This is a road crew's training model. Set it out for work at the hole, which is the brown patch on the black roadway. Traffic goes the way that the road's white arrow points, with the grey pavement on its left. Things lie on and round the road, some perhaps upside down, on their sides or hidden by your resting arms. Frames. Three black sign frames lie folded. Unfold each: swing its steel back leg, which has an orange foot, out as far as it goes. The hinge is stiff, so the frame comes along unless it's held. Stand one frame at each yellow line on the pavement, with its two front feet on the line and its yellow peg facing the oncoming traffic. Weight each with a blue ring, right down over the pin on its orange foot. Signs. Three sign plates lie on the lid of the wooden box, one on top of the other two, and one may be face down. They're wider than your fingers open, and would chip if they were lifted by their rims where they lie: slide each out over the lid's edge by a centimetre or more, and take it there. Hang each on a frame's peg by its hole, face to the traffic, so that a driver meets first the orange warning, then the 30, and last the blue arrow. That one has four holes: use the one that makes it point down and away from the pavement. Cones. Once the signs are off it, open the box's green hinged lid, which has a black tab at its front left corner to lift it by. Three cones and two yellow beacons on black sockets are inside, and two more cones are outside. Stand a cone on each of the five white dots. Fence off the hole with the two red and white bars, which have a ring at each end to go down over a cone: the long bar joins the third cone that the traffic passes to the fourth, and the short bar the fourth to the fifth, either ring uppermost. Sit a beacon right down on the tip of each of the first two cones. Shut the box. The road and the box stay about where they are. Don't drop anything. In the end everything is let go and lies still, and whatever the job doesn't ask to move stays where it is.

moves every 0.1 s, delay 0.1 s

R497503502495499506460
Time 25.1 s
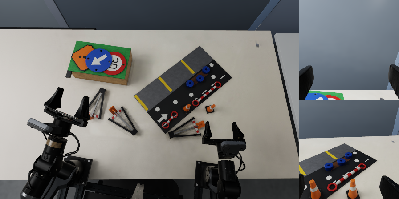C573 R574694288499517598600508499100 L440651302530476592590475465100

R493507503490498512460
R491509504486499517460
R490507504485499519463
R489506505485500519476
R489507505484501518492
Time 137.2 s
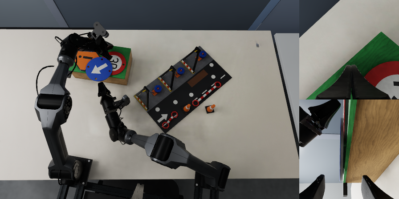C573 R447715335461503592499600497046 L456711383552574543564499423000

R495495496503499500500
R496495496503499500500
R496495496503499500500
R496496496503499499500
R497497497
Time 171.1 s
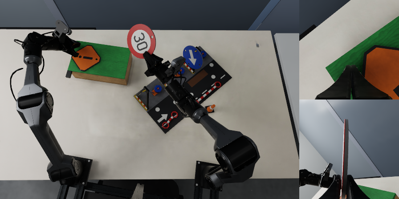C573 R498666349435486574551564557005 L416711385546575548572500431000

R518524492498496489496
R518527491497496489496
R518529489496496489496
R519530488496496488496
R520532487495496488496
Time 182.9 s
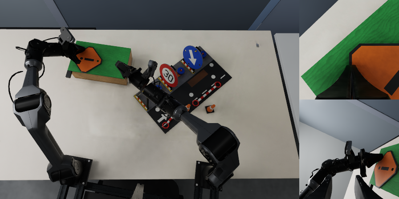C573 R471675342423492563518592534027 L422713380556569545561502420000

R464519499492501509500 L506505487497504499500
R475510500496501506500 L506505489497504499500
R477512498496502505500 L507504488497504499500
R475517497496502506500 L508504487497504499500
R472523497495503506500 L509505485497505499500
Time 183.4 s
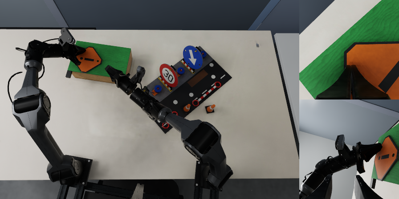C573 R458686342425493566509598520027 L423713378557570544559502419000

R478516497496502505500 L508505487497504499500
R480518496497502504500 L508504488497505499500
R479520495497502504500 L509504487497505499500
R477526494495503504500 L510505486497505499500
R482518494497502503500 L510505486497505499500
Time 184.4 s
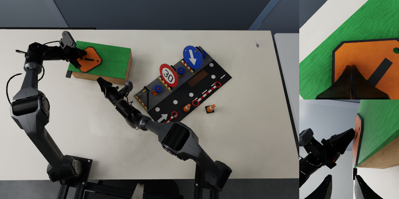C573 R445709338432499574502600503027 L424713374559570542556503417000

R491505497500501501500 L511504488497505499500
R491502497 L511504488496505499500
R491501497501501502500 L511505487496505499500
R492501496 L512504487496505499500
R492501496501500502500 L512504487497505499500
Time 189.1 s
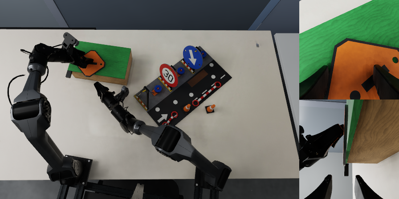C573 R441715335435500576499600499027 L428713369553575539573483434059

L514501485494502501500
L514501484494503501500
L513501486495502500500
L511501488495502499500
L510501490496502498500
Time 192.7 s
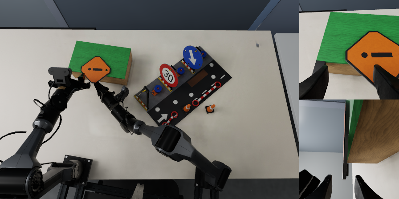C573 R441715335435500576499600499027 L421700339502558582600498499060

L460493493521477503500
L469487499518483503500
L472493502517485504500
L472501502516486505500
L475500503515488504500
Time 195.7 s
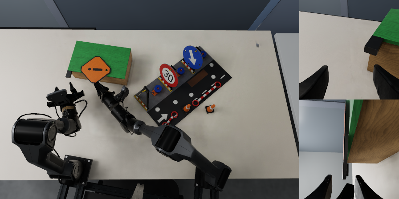C573 R441715335435500576499600499027 L401719334465531589593499537060

hold
R498500505500500500508
R497500509500499500508
R496500511
R498498511
R499497512
R499497512
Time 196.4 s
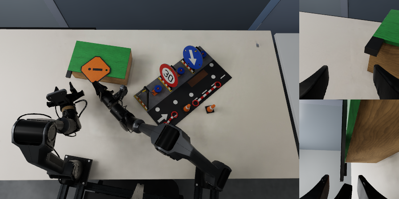C573 R439716336433501574501600499035 L401719334465531589593499537060

R498497512500500501500
R498498513
R499498511
R501497508
R502497506
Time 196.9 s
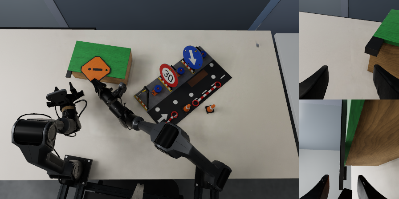C573 R438716340433501574501600499035 L401719334465531589593500537060

R502497505
R502497505
R502496505
R502497505
R501498503
hold
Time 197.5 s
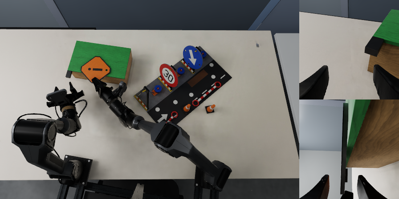C573 R438715341433501574500600499035 L401719334465530589593500537060

hold
hold
R499500499500499500465 L501500500500500500460
R500500500500499500465 L501500499500500500460
R500500500500499500480 L501500500500500500460
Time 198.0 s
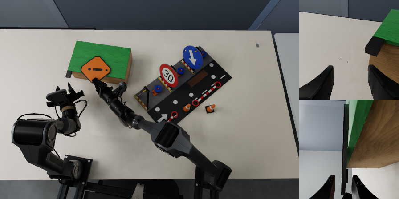C573 R438715341433500574500600499012 L401719334465531588593500537036

L501500500500501500474
L501500500500501500490
hold
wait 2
R505488494
R509475489500501499496
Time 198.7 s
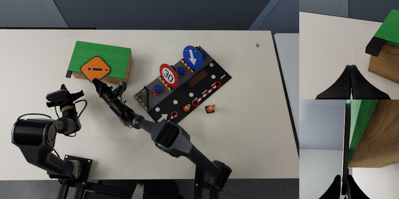C573 R438715341432500573500600499005 L401719334465531588593499537000

R509474489
R513465493503501496496 L504506510500496500500
R517460495505501492496 L509511521500493500500
R516464496505501491496 L509513522500492500500
R520463499506501488496 L509512522499491500500
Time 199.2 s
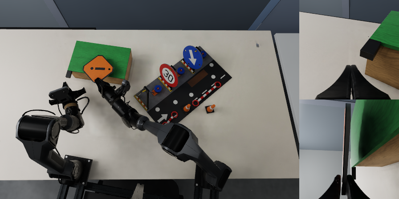C573 R443707338433505574505600498005 L402720337463530588592499539000

R525464502507501484496 L511512523498490500500
R524468502506500485496 L511511521498491500500
R525467499507499485496 L506502511498495500500
R527466496507497485496 L502491504500498501500
R529466494507496484496 L500486501
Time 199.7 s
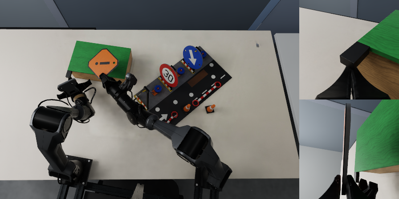C573 R452694338434514574525597504005 L405723346453531583587499549000

R537463491508495482496 L500468503504501502500
R544460487509493480496 L500453505507503504500
R545468483509492480496 L501447509508504505500
R542475482509491481496 L501449512508504505500
R533484483507493484496 L500458512507503504500
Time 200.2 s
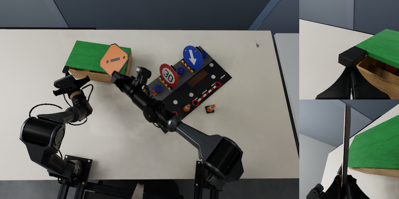C573 R469680334432525569547587515005 L406710347456526586589499546000

R531494482507492483496 L500458516507503504500
R530500480507491483496 L501456520508504505500
R527502483506492485496 L501460520508503504500
R524509482505491485496 L503460523508504504500
R523515480505489484496 L504460527508504504500
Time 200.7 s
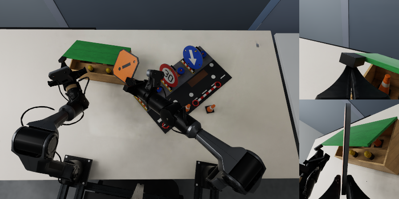C573 R482680326431536563563573526005 L407696353459517589591499542000

R519515482504490487496 L504464525507504504500
R516520481503489488496 L504466528507504504500
R513525480503488488496 L505468531507504504500
R512525481502489488496 L505471531507504504500
R509528480502488489496 L505477531506504504500
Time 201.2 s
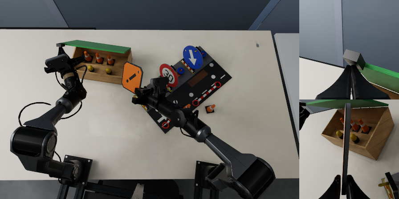C573 R490690319431548554571560538005 L408683364463507592593498538000

R507530480501488490496 L505481532506504504500
R506533479501487489496 L506482534506504503500
R503521485501491493496 L505489525504503502500
R504524486500491494496 L505491528504503502500
R505530485500490493496 L506491533505503502500
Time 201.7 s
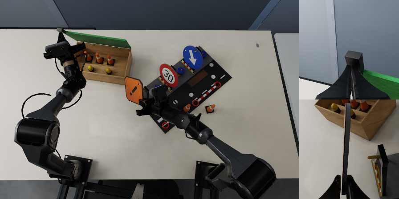C573 R493701311431558543572549549005 L409675375467498594594500533000

R504533484499489493496 L506491535505504502500
R505527489499492495496 L506495533505504502500
R505518496499494498496 L505498530504503501500
R505512500500496499496 L505499526503503501500
R504509501 L505501522503502501500
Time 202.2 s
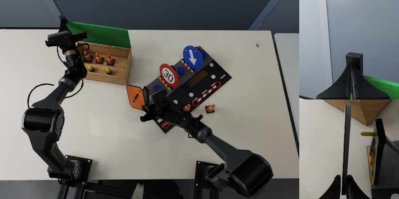C573 R496712308432563537570544556005 L411672388471491595596500529000

R502507498 L504501518
R500505497 L503502515502502500500
R499502497 L503502513
R498501497 L503503512
R498501497 L503503512501502500500
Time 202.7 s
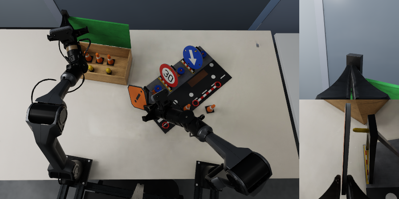C573 R498714309432563536570543557005 L412671394473487595596499528000

R498501497 L503504512
R498501497 L502504510
R498501498 L502504507
L501504505
L501504504
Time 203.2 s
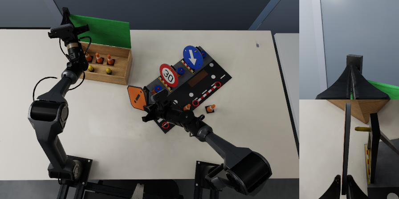C573 R497714308431563535569544557005 L412671396474486596596500526000

L501504503
L501504502
L501503501
L501502501
hold
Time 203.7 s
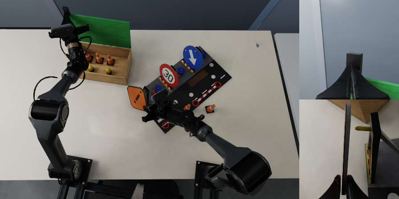C573 R497714308431563535569544557005 L413672397474487596597500526000

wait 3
L506499487499501500535
L511499474498502500535
L517501471492504499525
L524497475489507499506
L530506483484510499500
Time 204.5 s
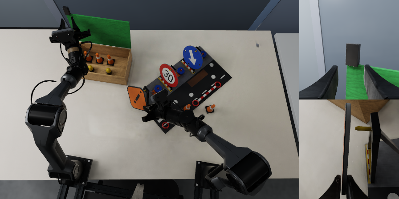C573 R497714308431563535569544557005 L414674392476491597597500524034

L533518488481512499500
L534530490480513500500
L534535490480513500500
L526526491485509500500
L525525490486509502500
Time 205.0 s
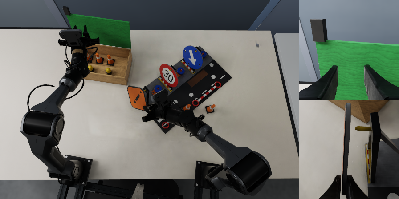C573 R497714308431563535569544557005 L428683387493518598600502507035

L526526489486510502500
L523523490487509501500
L524526488487509501500
L526529486486510502500
L523526487488509502500
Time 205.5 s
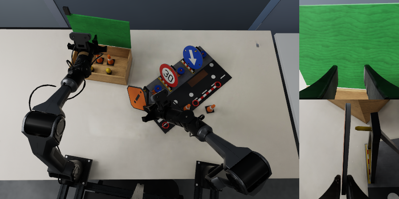C573 R497714308431563535569544557005 L436694384504537593600503494035

L523530485486510502500
L523534484485510502500
L520532485486509502500
L517530485487508502500
L513525486488507501500
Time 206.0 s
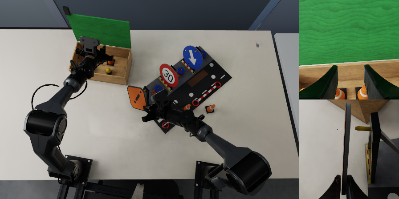C573 R497714308431563535569544557005 L444706378514554583598504481035

L511521488490507501500
L510517490492506501500
L507511493495504500500
R501500500 L503509494495503500500
R501501500499499500496 L501508495495503500500
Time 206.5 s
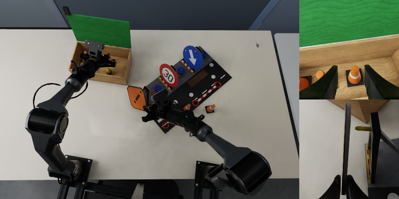C573 R497714308431563535569544557005 L448714374519565574596502473035

R501501499 L501508495495503500500
L499508495496502500500
R501501499500499499496 L498508495496502500500
L497508495496501500500
L498507496497501499500
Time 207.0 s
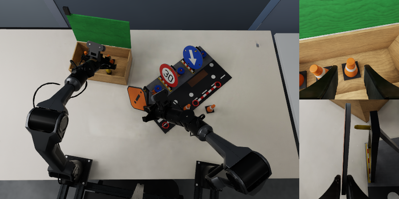C573 R497714308431563534569545557005 L448717372522569569595501469035

L499504498
L499502499
hold
hold
L499501499
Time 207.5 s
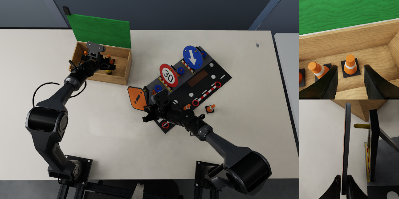C573 R498715308431564534569544557005 L448718371523570568595500468035

L499502499
L499501499
hold
hold
hold
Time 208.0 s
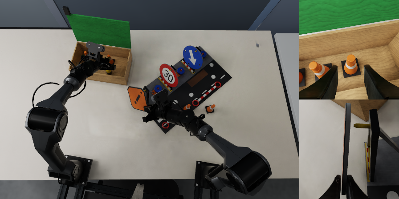C573 R498715308431564534569544557005 L448718371523570568595499468035

R501500502
R502501503
R503502504
R503503503
R503503503
R503503503
R504504505503500497496 L503507506
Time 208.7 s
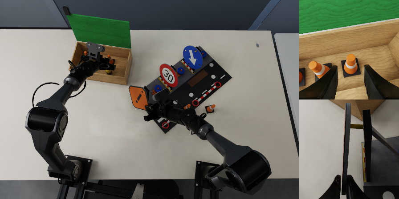C573 R499715309431564534569544558005 L448718371523570567595499468035

R505505505505500494496 L505511511
R506505506507500492496 L507512514
R506504505506500493496 L506505513
R505503504505500494496 L505500514
R504502504505500495496 L505499514503500501500
